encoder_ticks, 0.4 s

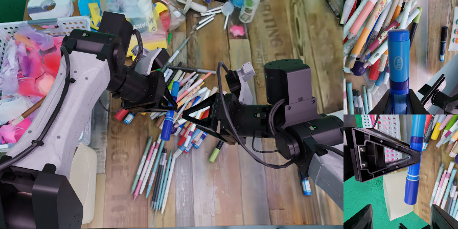R joints 6 81 51 -22 -50 45, 317 -64 179, 31 81 -50, -16 -48 -86, 55. L joints -19 126 109 -72 43 -2, 370 -18 129, -21 -64 -74, -21 -71 68, 16. Camera 157 8 723, 31 -5 -95, -15 -99 0
2121,2969,2628,1801,1479,2559,55,1831,3486,3285,1234,2534,2021,16

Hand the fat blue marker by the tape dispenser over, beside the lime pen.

2122,2976,2608,1813,1475,2566,56,1826,3457,3287,1241,2555,2010,0
